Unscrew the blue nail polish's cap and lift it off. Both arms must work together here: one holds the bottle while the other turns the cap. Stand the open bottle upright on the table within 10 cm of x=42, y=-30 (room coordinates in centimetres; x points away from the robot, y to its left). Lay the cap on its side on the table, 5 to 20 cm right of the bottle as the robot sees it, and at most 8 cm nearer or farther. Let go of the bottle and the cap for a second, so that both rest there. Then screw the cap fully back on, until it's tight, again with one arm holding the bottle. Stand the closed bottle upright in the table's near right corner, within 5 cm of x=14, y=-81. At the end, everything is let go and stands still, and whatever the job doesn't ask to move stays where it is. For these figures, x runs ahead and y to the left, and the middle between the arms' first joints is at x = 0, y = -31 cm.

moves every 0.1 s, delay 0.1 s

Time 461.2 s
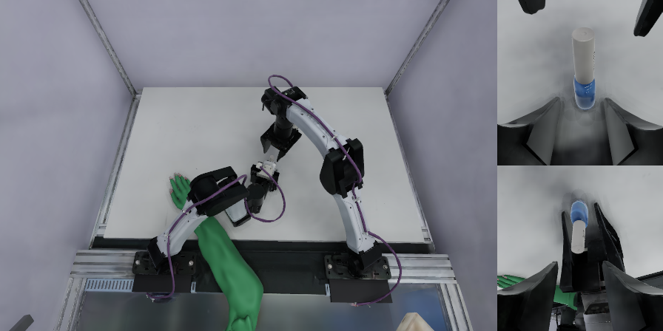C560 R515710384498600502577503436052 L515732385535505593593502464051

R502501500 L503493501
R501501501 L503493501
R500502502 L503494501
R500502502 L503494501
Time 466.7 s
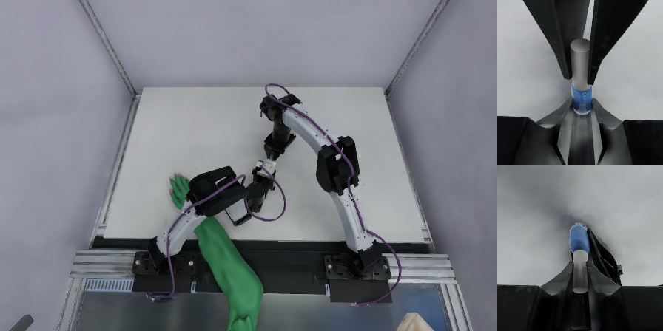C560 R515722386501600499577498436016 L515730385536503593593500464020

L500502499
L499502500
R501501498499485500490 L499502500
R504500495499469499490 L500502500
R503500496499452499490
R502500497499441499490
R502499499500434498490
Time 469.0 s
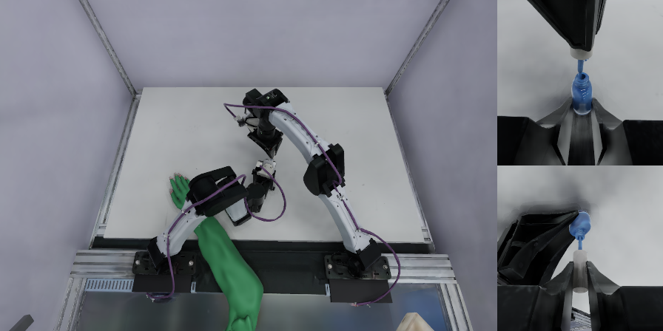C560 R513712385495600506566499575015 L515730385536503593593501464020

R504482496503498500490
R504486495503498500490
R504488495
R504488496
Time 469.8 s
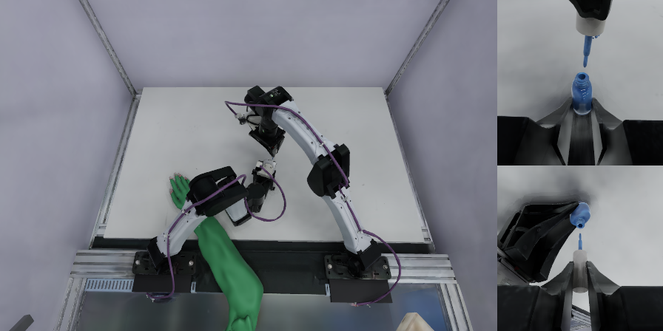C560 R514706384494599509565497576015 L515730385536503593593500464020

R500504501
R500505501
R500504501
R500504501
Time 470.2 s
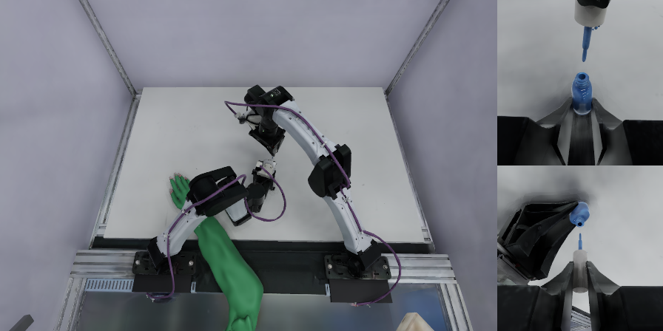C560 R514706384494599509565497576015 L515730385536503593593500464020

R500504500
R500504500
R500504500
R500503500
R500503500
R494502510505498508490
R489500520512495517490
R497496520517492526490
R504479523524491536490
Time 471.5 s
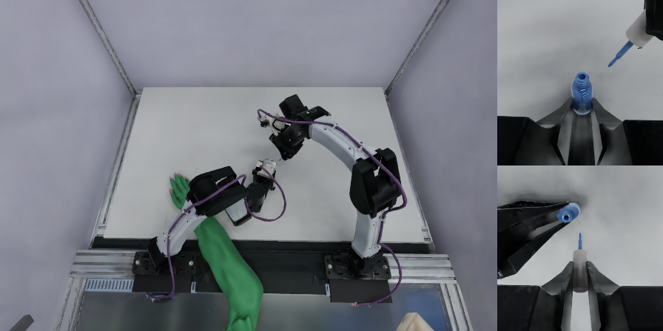C560 R527711385457586527560505580015 L515730385536503593593500464020

R506487530535484545490
R507484530536484545490
R508480530539484544490
R510477530540484543490
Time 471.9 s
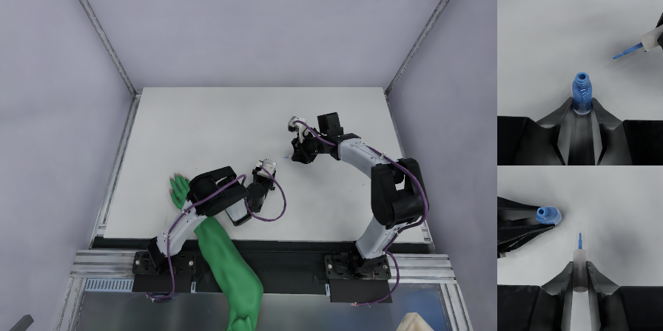C560 R536719390426553541553508585015 L515730385536503593593500464020

R509486524537485539490
R510502515531486536490
R507518504523487530490
R505527497517489526490
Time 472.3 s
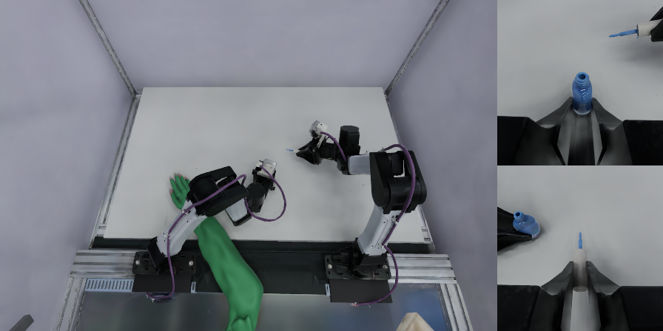C560 R540724395414524545547505588015 L515730385536503593593500464020

R503520495514490519490
R501512493512492514490
R499501494510493509490
R498499496506496505490
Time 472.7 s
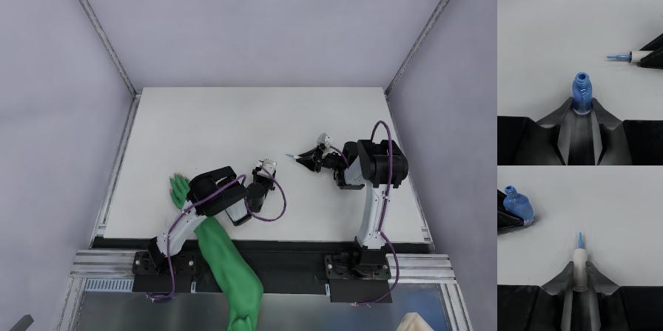C560 R541733395409507542542504591015 L515730385536503593593500464020

R498499497503497503490
R499499497502497502490
R500499498
R500499498
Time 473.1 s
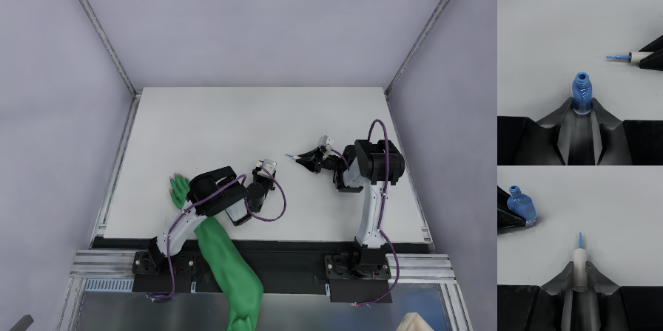C560 R540733394409504541541502591015 L515730385536503593593500464020

R500500498
hold
hold
hold
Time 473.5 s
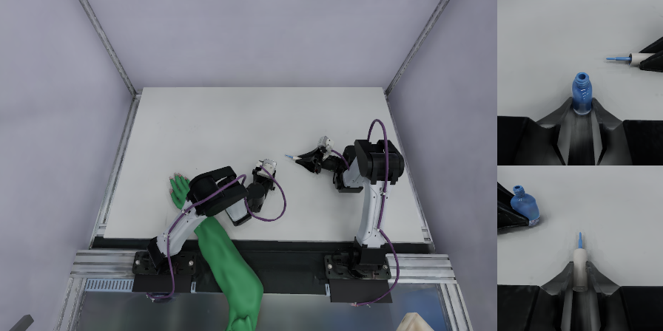C560 R540733394408503539539502592015 L515730385536503593593500464020

hold
R501499502
R501499502
hold
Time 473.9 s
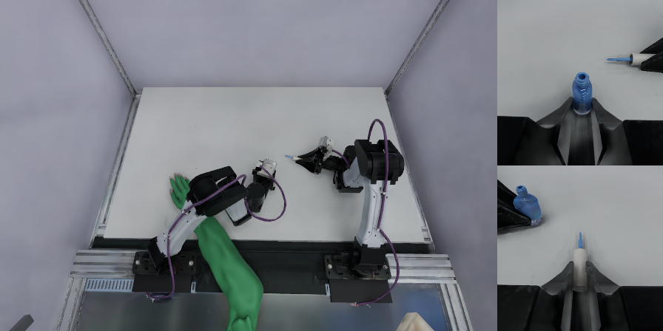C560 R540733394408503539539503592015 L515730385536503593593500464020

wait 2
R500500500500501500514 L500500500500500500514
R499500500500501500513 L500499500500500500512
R499500500500501500529 L500499500500500500529
R500500500500501500518 L501495500501500498519
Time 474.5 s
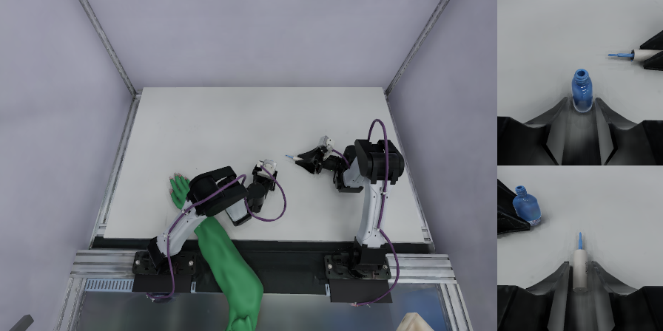C560 R540733394408503539539503592032 L515732385536506593593503464036

R500500500500501500512 L502492501502500497513
L502492501502500497500
L502492501502500497500
L502492501502501497500
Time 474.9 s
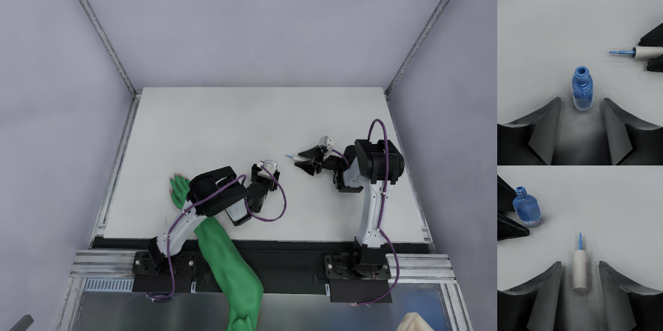C560 R540732394408503539539502592044 L515732385535506593593503464049

R499501498 L502492501502501497500
R499501498499500500508 L501493501502500497500
R499501498499500500508 L502495500
R499501498499499500506 L501497500
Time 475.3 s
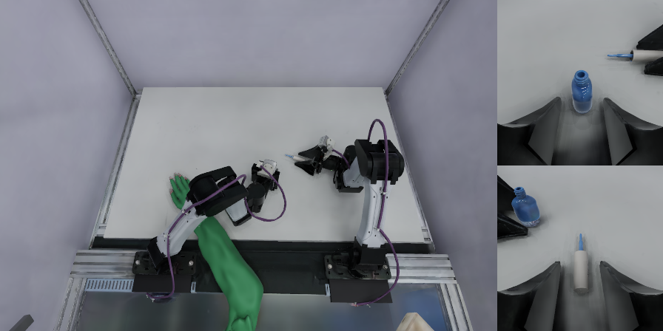C560 R540732394408503539539502592052 L515731385536504593593501464049

R499501498
R499501498
R499501498
hold
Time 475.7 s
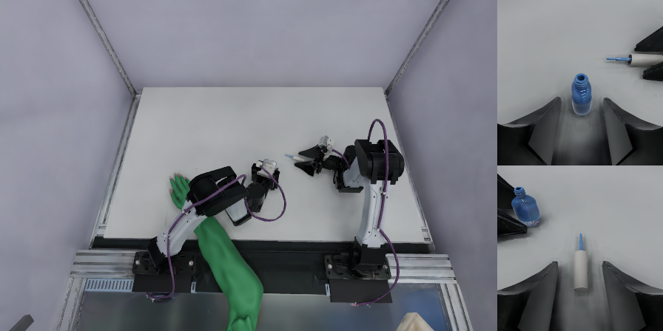C560 R540733394408503539539503592052 L516730385536503593593500464049

hold
hold
hold
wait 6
R500500500500500500460 L500500500500500500460
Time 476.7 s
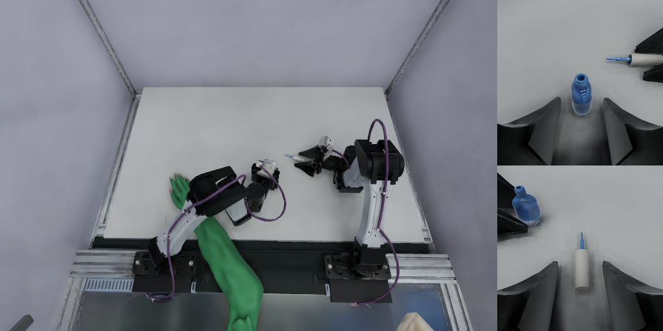C560 R540733394408503539539503592046 L516730385536503593593500464044

R500500500500500500460 L500500500500500500460
R500500500500500500460 L500500500500500500462
R500499500500500500485 L500500500500500500480
R500499500500500500486 L500500500500500500480
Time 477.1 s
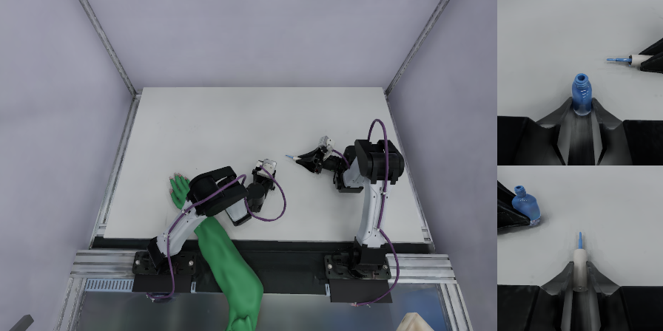C560 R540733394408503539539503592015 L515730385536503593593500464020

R500499500500500500486 L500500500500500500480
R502506495492501493490 L500501500
R503513489484501486490
R501497486482500474490
R498480484484498465490
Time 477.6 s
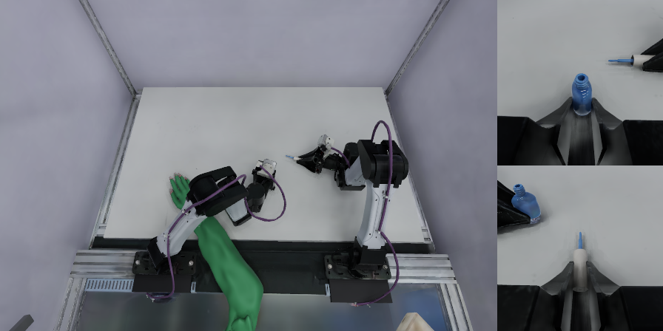C560 R541732392410517540541507591015 L515730385536503593593500464020

R492468483486495457490
R490457485488493450490
R488453482487492444490
R487454476485491440490
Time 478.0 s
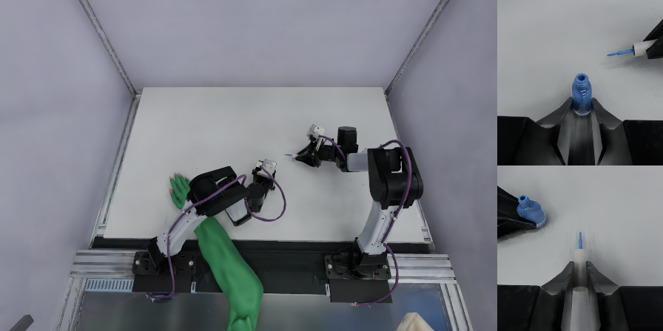C560 R537722394416541536540501592015 L515730385536503593593500464020

R485460468482491437490
R486466463481492435490
R486475461481493437490
R488487463482494440490
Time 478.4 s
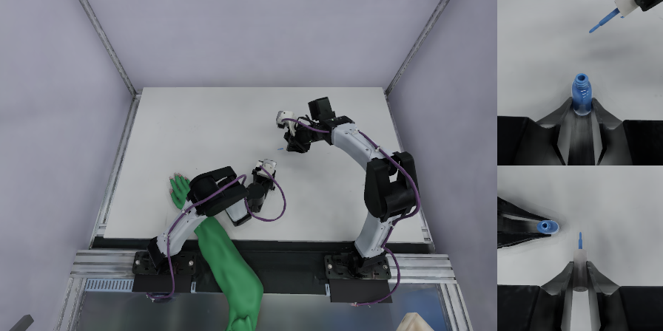C560 R523705391442578525527489596015 L515730385536503593593500464020

R496507469482497447490
R501514475484500453490
R506511483488502463490
R505504488492502471490
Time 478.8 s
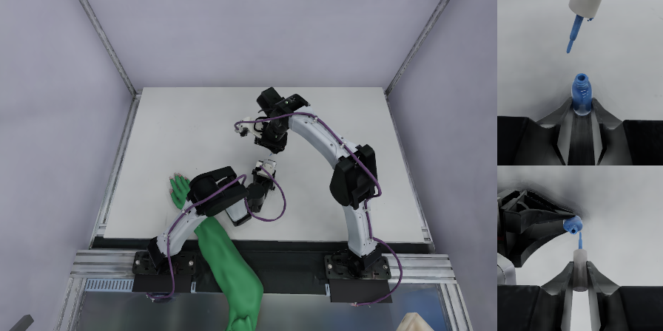C560 R514706385480597511515492599015 L516730385536503593593500464020

R505502492495502479490
R502501496497502485490
R504502496498502489490
R505501496498502493490
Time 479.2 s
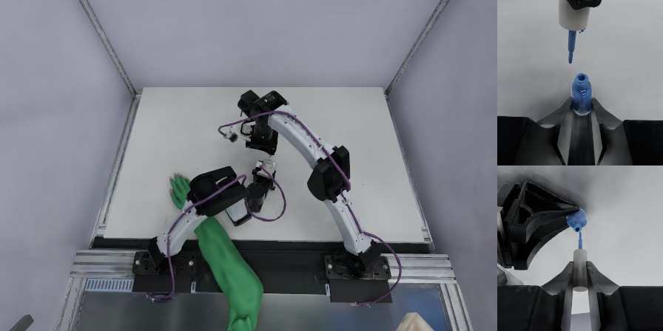C560 R512707385494599509513492599015 L516730385536503593593500464020

R507500496498502495490
R504499498499502497490
hold
R501502501
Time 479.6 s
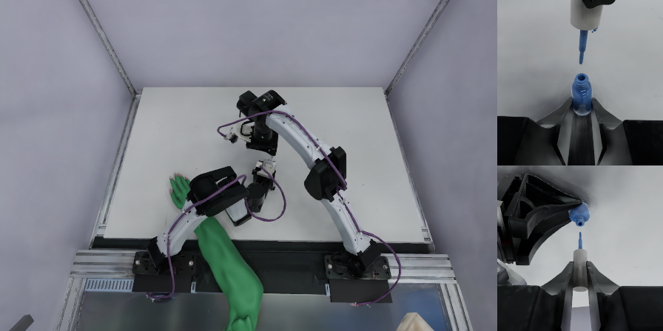C560 R514706384498600507514493599015 L516730385536503593593500464020

R501503501
hold
hold
hold
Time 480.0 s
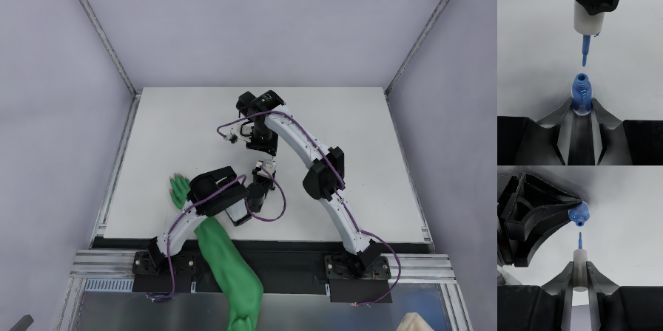C560 R514707384500600507515493599015 L516730385536503593593500464020

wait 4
R498503501
R497506502501499501490
R498508501
R498511500
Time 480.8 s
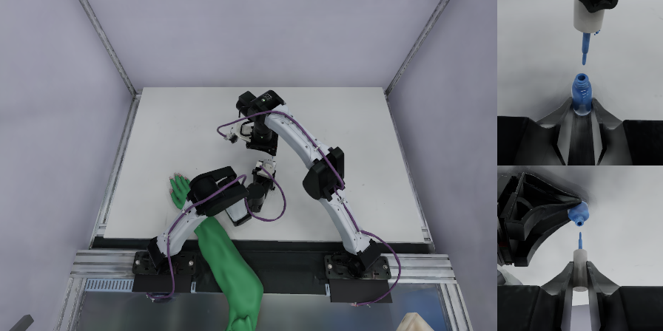C560 R514710383501600505515495599015 L516730385536503593593500464020

R498505500
R496495503503499503490
R495487504505499504490
R496486503505500504490
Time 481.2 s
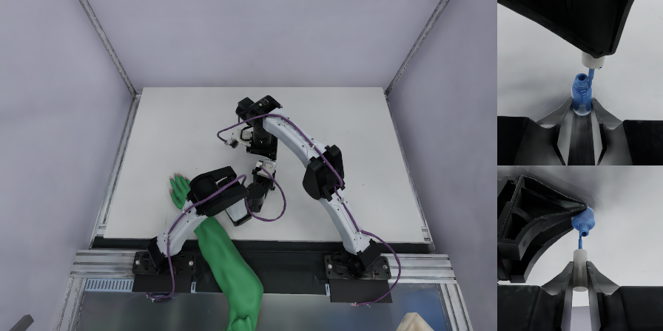C560 R514713383502600503515496599015 L516730385536503593593500464020

R496486503504500504490
R496486503504500504490
R497487502504499503490
R497488502504499503490
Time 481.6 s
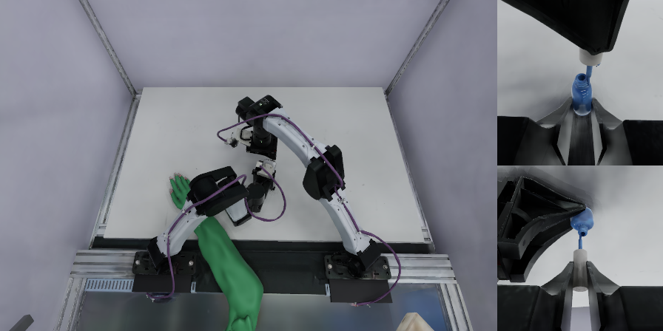C560 R514712384501600505515495599015 L516730385536503593593500464020

R498492501503500502490
hold
R502507499
R503510498497500498490
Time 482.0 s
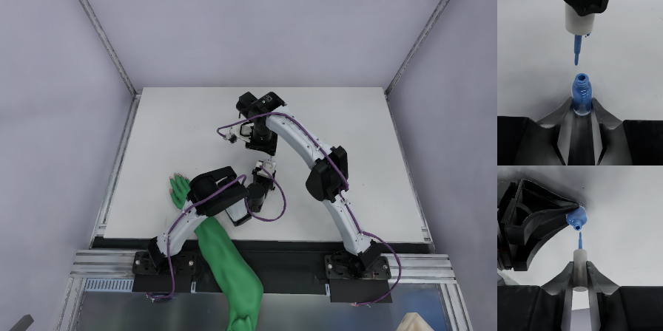C560 R513708384497600509515491599015 L516730385536503593593500464020

R502508499497500498490
R502507500
R501506500
R501506499
R500506499
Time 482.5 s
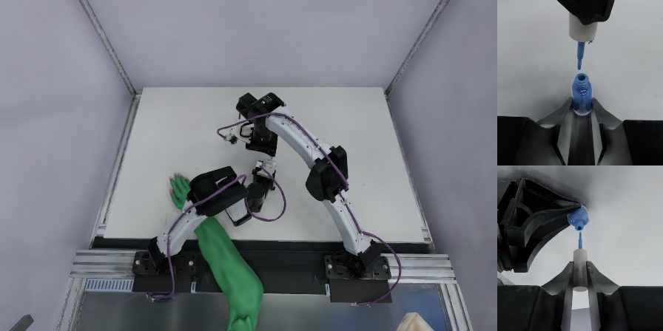C560 R513709384498600508515492599015 L516730385536503593593500464020

R500503499
hold
hold
hold
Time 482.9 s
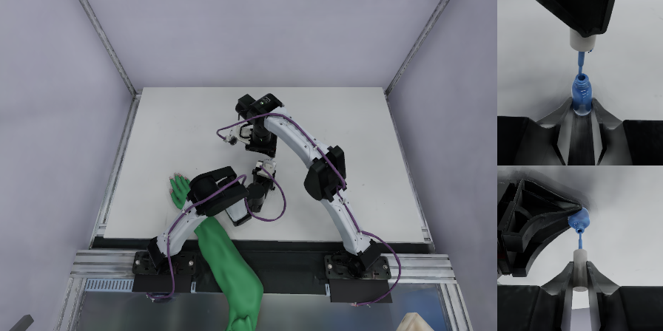C560 R513710384499600507515493599015 L516730385536503593593500464020

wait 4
R500503502
R499506503501500501490
R499509503
R499512502
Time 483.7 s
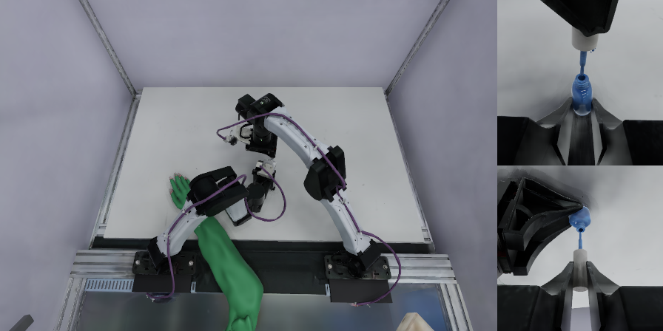C560 R513711384500600507515494599015 L516730385536503593593500464020

R498513502501500500490
R497512504501500500490
R496513506
R496519506500500500490
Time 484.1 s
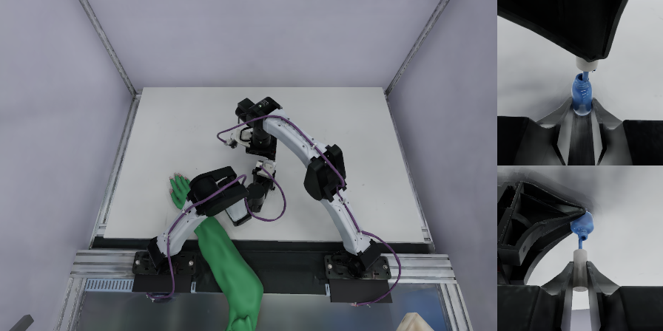C560 R513714384500600506515494599015 L516730385536503593593500464020

R497523505
R498525503498500499490
R498523502498500498490
R499520501
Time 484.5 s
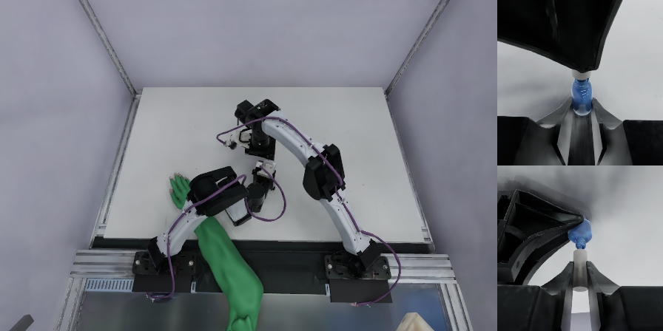C560 R513718384501600505514495599015 L516730385536503593593500464020

R499516501
R499511502
R499509501
R499509501
